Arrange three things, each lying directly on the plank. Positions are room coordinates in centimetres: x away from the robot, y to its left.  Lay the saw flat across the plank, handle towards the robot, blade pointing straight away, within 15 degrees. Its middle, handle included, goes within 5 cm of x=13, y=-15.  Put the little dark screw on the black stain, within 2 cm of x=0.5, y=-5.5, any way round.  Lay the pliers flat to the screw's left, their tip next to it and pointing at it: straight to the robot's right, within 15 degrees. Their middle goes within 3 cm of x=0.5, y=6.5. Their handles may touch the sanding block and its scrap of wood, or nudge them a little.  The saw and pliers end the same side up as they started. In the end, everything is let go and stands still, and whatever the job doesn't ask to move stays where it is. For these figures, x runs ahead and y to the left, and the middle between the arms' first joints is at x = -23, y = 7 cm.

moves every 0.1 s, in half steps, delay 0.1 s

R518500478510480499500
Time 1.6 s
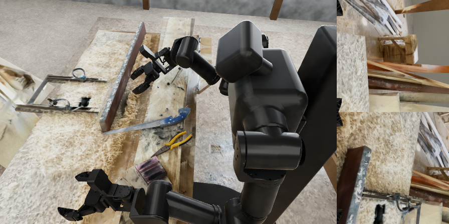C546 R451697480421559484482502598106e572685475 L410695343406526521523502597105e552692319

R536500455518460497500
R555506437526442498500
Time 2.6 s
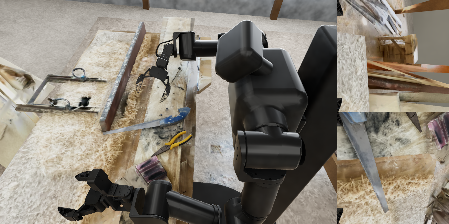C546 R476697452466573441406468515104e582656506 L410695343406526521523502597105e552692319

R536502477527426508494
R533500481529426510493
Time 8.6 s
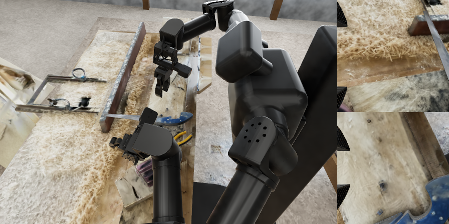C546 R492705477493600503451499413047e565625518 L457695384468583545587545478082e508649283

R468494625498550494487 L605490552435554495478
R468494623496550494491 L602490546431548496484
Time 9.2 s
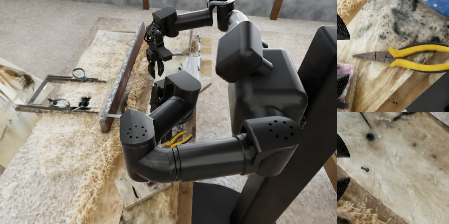C546 R483704512500600500415500448028e564625518 L490693398487599493562502421049e482620329

R496496500 L494500497
R496496500
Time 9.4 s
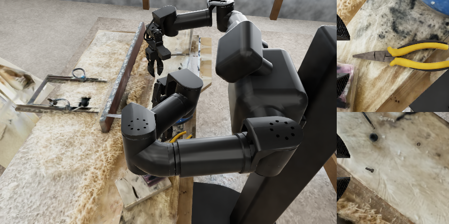C546 R483704514500600500413500450027e564626518 L491692399486598490560500420046e482618332

R496496500
R498496502
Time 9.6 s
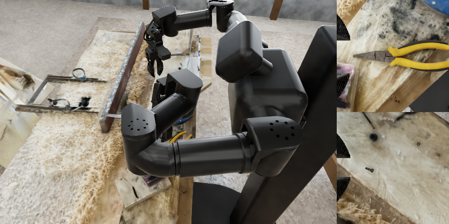C546 R482704514500600500413500450027e564626518 L490692399486598490560500420046e482618332

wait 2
L506528505
L513556513
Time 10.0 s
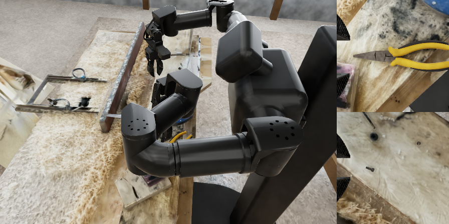C546 R482704514500600500413500450027e564626518 L490693399486598490560500420046e482619333

L523588514
L525602514
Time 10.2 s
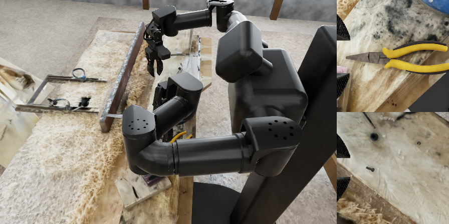C546 R482704514500600500413500450027e564626518 L491699401485598490560501420046e483623335

L518592505
L508574499
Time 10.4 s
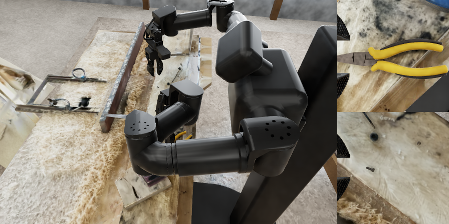C546 R482704514500600500413500451027e564626518 L493709402486598490560501420046e484629338

L502548498
L504530498
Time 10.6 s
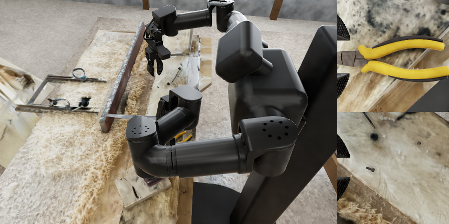C546 R482704514500600500413500451027e564626518 L493715402486598490561501420046e484632338

L502514500500500500463
L502506500500500500463
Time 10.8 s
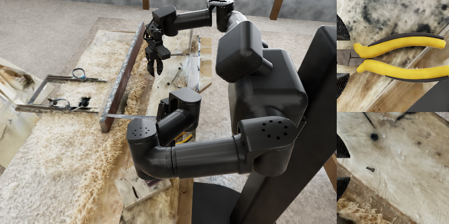C546 R482704514500600500413500451027e564626518 L494718402486598489561500420042e485634338

L502502502500500500473
L500500502500500500486
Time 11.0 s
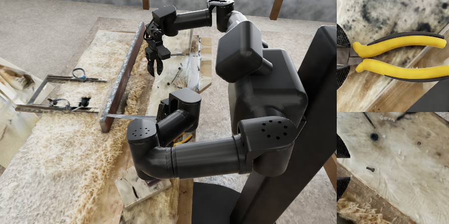C546 R482704514500600500413500451027e564626518 L494718402486598489561500420024e485635338

L500500502500500500486e502510496
L500500502500500500486e502510496
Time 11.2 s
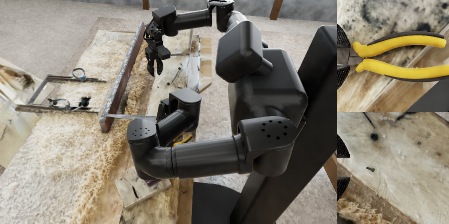C546 R482704514500600500413500451027e564626518 L494718402486598489561500420024e485635338

hold
hold
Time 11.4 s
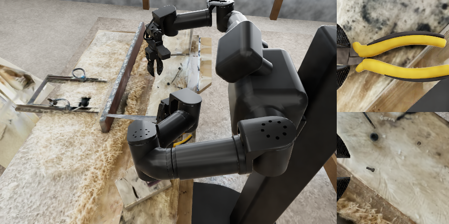C546 R482704514500600500413500451027e564626518 L494718402486598489561500421024e485636338

hold
hold
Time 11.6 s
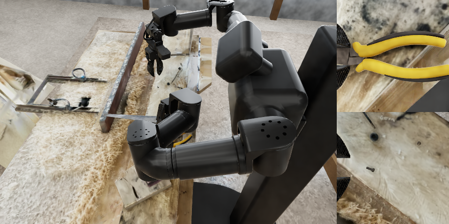C546 R482704514500600500413500451027e564626518 L494718402486598489561500421024e485636338

L504480500500512500490
L504458502500524500490
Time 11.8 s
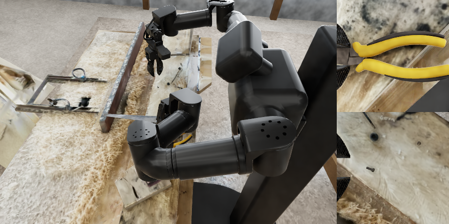C546 R482704514500600500413500451027e564626518 L494718402486598489559499420024e485635338

L504464504502540502490
L504482506502554502490
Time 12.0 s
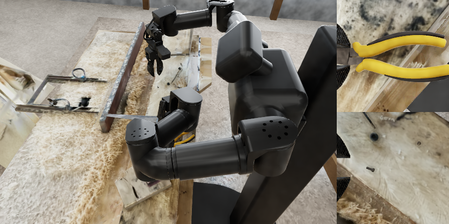C546 R482704514500600500413500451027e564626518 L495714402485599491550499413024e484632335

L508496499500560500490
L506496500500558502490
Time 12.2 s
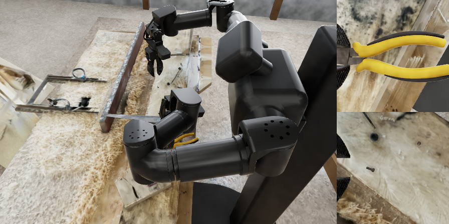C546 R482704514500600500413500451027e564626518 L496713403484599494536500407024e483630333

L504496500500558502490
L506498502500560502490e499478468
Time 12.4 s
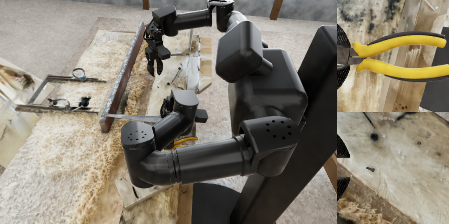C546 R482704514500600500413500451027e564626518 L497713403483599499509500400024e483626328

L502498500500558502490e500480472
L504498500500558502490
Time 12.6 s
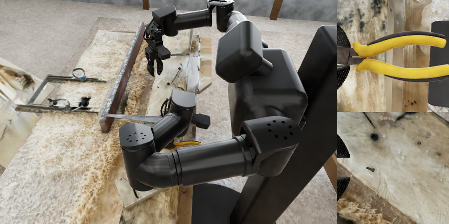C546 R482704514500600500413500451027e564626518 L499713404484599503486501401024e483624325

L500496500500558502490
L500498500498558502490
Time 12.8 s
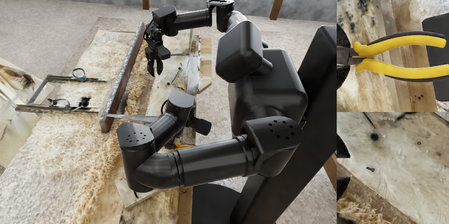C546 R482704514500600500413500451027e564626518 L500713404485599507465501406024e483621324

L498498500498556504490
L502498502500558504490e500484504
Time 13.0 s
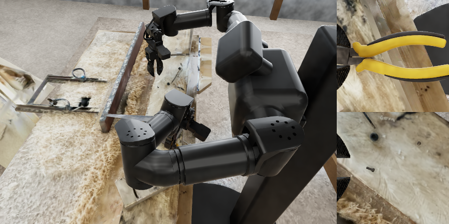C546 R482704514500600500413500451027e564626518 L501713404487599510446501416024e483617324

L502498502500560502490e500490506
L502496506500558502490
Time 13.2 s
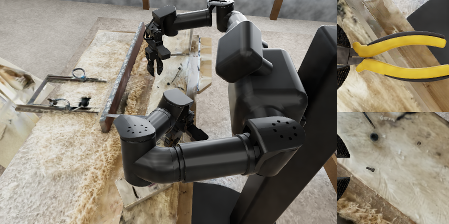C546 R482704514500600500413500451027e564626518 L502714404489599513428501430024e482615324

L500496506500558504490
L502496506500558504490
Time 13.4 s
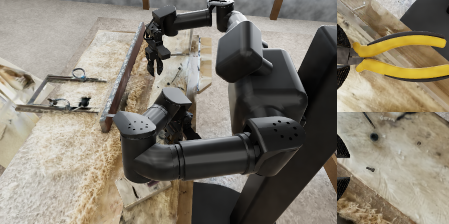C546 R482704514500600500413500451027e564626518 L503714404492599515415501448024e482614326

L502496504500558502490e500498520
L502496506500558502490e499508518
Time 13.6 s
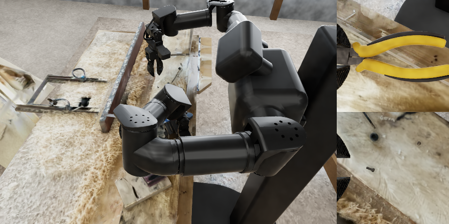C546 R482704514500600500413500451027e564626518 L504714404495599516405501468024e482612328

L505506508500552502490
L507516509502546502490
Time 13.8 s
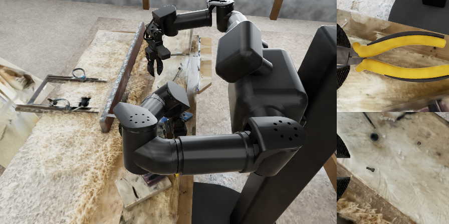C546 R482704514500600500413500451027e564626518 L505714404498599517401501483024e482613330

L502524506500526502490
L500526502500506500490
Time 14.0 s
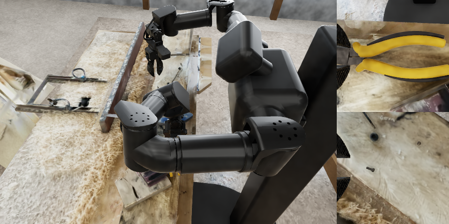C546 R482704514500600500413500451027e564626518 L506716405501599517400500502024e482614332

L498516502e500530496
L498506500e500522494
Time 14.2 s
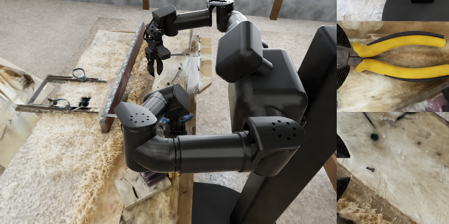C546 R482704514500600500413500451027e564626518 L506718405501599517400500504024e482616333

L496500504
L496500502
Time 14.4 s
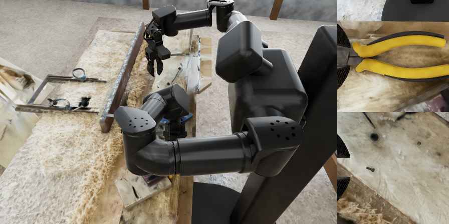C546 R482704514500600500413500451027e564626518 L506718405501599517400501504024e482618332

L496500502
L496500502
L496500502
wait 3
R507526485500516500500 L498500502500500502519
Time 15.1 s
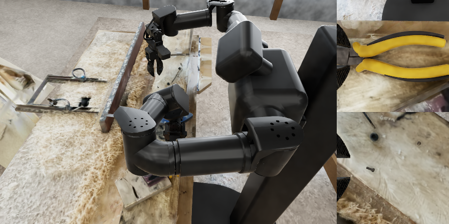C546 R482704514500600500413500451027e564626518 L506718405501599517400501504024e482618332

R514550471500534500500 L498500502500500502519
R523574466500530498500 L502490500500500500515
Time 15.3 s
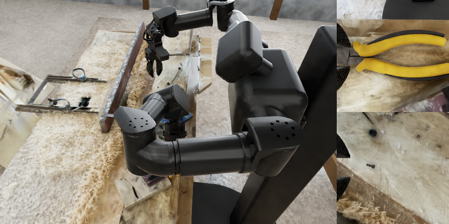C546 R482706513499600500409499459027e565625518 L505718406500598517400500504031e482618332

R524582470500524496500 L504480498500500500506
R519562484500514496500 L500448494e501482486
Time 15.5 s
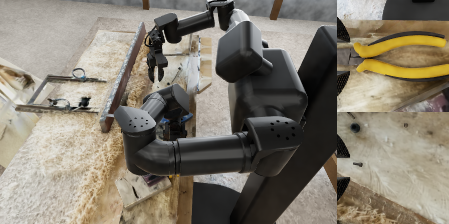C546 R483713510499600501405499469027e566625518 L506717406501598517400500503041e482618332

R509538489 L497424490e501466482
R502516498500500500473 L492428456
